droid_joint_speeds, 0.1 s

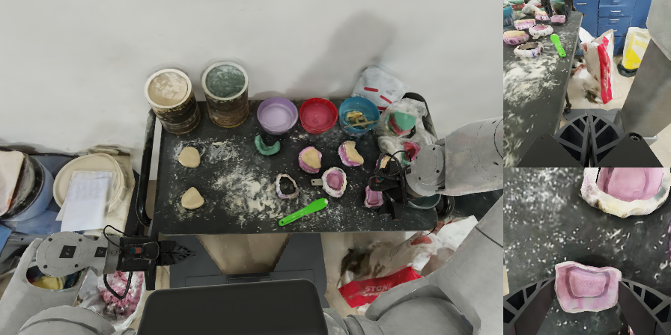R joints 40 -62 -115 -112 64 -17 11, 273 -368 21, 3 18 -98, 99 -14 0, 57. L joints 140 -48 -110 -131 -8 2 -74, 150 127 79, 0 -82 -57, -100 0 0, 0. Camera 98 -14 784, 35 -2 -94, -6 -100 0

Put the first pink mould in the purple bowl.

[0.22, -0.08, -0.10, -0.11, 0.02, -0.04, 0.09, 0.80, 0.00, 0.00, 0.00, 0.00, 0.00, 0.00, 0.00, 1.00]
